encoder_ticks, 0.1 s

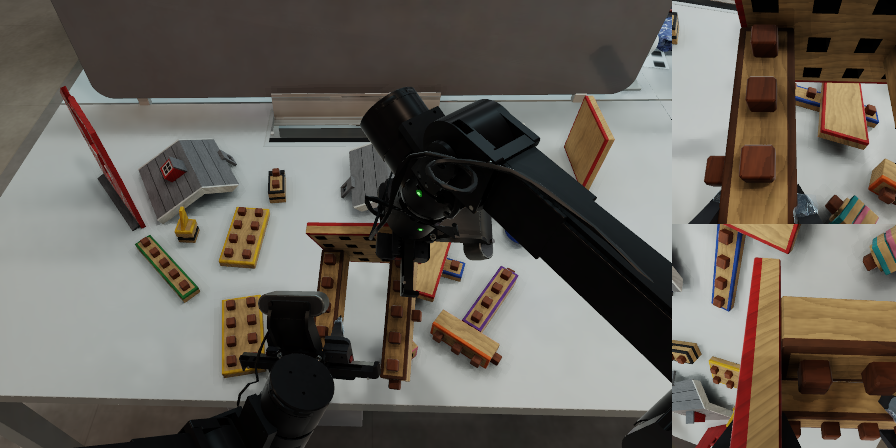R joints 35 114 120 -72 3 126, 385 -41 213, 35 20 -91, -93 6 -35, 16. L joints -55 89 36 27 -37 -30, 311 38 124, 90 -25 -36, -18 -96 22, 31. Camera -1 -1 701, 64 4 -77, 2 -100 -3
2445,3341,3414,1231,2079,3477,16,1418,3060,2454,2357,1625,1709,31

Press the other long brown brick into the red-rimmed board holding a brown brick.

2454,3321,3392,1274,2088,3494,0,1419,3058,2456,2349,1625,1701,0
